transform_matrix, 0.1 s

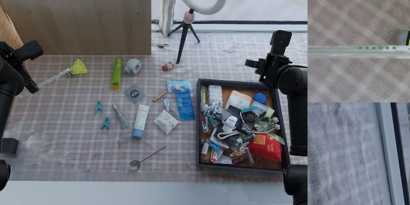R 686 -442 94, 64 -17 -75, -23 -97 2, 54. L 582 456 80, 11 8 -99, -80 -58 -13, 11. Camera 155 3 863, 42 -2 -91, -1 -100 2
right matrix: 0.736 -0.234 0.635 0.686 -0.164 -0.972 -0.168 -0.442 0.657 0.020 -0.754 0.094; gripper: 0.054
left matrix: 0.586 -0.803 0.106 0.582 -0.810 -0.581 0.077 0.456 0.000 -0.131 -0.991 0.080; gripper: 0.011

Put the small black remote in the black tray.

right matrix: 0.733 -0.200 0.650 0.668 -0.137 -0.980 -0.146 -0.377 0.666 0.018 -0.746 0.086; gripper: 0.013
left matrix: 0.586 -0.803 0.106 0.582 -0.810 -0.581 0.077 0.456 0.000 -0.132 -0.991 0.080; gripper: 0.000
